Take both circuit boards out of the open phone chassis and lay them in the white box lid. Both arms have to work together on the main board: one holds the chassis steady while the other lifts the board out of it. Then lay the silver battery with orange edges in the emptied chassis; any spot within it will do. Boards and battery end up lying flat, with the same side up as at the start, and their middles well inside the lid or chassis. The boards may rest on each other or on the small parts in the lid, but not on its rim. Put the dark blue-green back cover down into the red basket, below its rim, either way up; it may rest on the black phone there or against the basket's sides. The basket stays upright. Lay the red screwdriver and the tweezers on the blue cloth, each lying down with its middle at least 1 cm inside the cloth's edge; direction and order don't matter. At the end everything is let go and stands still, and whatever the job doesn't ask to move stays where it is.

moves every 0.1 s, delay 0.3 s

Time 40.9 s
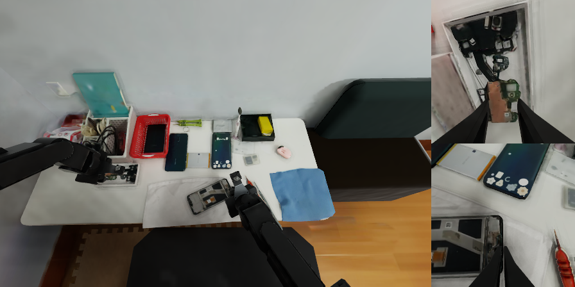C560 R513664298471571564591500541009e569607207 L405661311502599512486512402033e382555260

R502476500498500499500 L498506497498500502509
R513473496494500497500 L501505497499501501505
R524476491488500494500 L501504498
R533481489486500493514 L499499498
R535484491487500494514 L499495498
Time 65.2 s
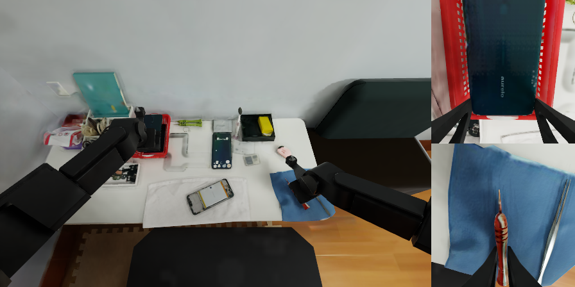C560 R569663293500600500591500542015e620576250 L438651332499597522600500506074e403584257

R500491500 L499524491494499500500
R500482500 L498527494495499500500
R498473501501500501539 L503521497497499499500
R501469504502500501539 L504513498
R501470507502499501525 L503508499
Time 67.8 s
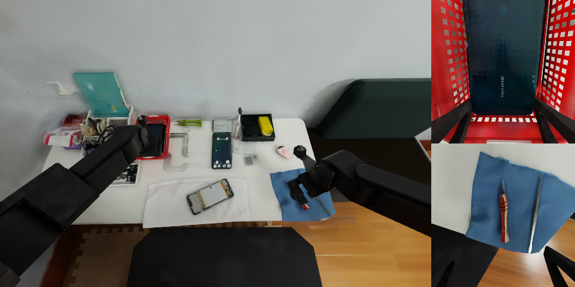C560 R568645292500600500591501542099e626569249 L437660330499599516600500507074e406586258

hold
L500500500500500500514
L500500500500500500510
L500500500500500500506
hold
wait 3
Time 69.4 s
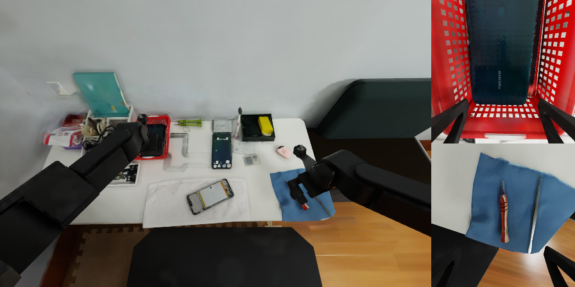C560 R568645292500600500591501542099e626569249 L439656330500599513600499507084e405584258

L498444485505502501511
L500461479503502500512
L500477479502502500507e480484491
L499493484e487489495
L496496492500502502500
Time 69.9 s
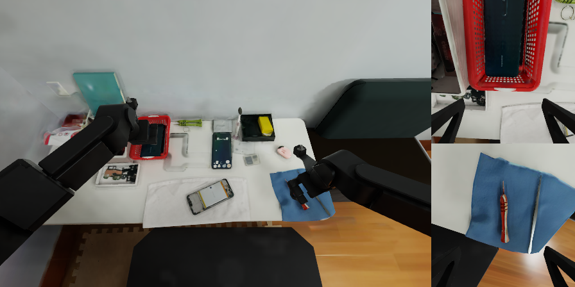C560 R568645292500600500591501542099e626569249 L438633326499599516600500507096e397579256

L497497499
L498497500
L498497500
L498497500
L498498500
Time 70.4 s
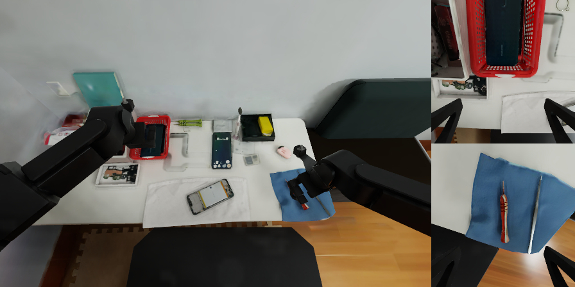C560 R568645292500600500591501542099e626569249 L438632322500599515600499507099e393576255

L498498500
L498499499
L498499499
L498500499
hold
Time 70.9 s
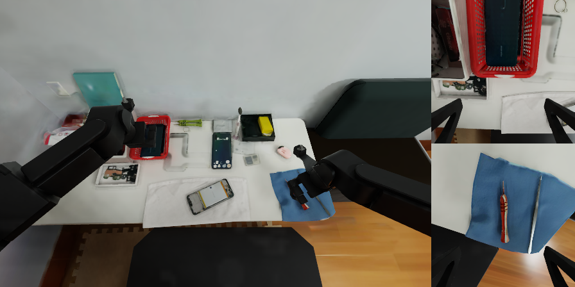C560 R568645292500600500591501542099e626569249 L438631322499599516600500507099e393576255

hold
hold
hold
hold
hold
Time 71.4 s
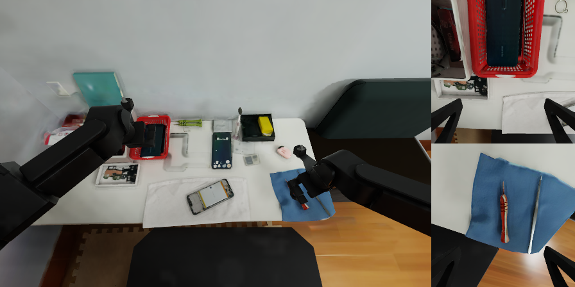C560 R568645292500600500591501542099e626569249 L438631322499599516600500507099e393576255

hold
hold
hold
hold
hold
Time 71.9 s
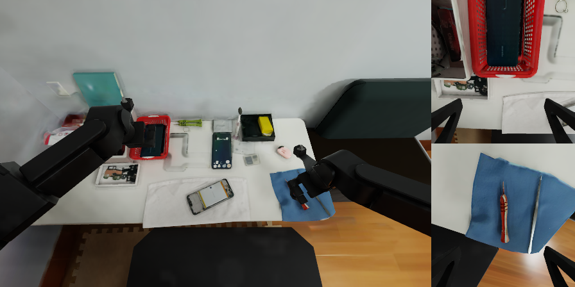C560 R568645292500600500591501542099e626569249 L438631322499599516600500507099e393576255

hold
hold
hold
hold
hold
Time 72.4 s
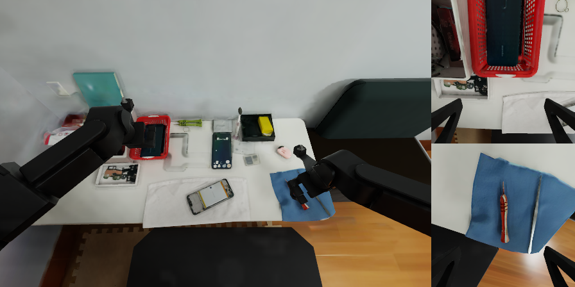C560 R568645292500600500591501542099e626569249 L437631322499599516600500507099e393576255

done
